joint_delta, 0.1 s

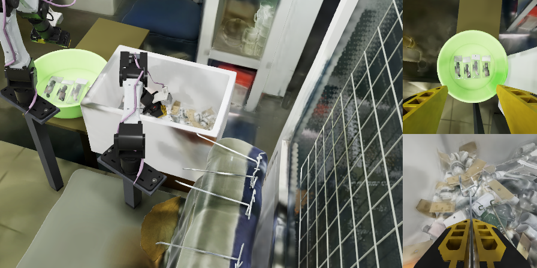R joints 38 180 128 -50 45 105, 420 -46 116, 32 -65 -69, -89 -46 2, 3. L joints 34 91 38 -10 4 7, 276 399 349, 41 20 -89, 44 -90 0, 80. Camera -490 -666 1300, 59 28 -76, 54 -83 12

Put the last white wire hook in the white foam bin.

R500520516510497499497 L500500500500500500501
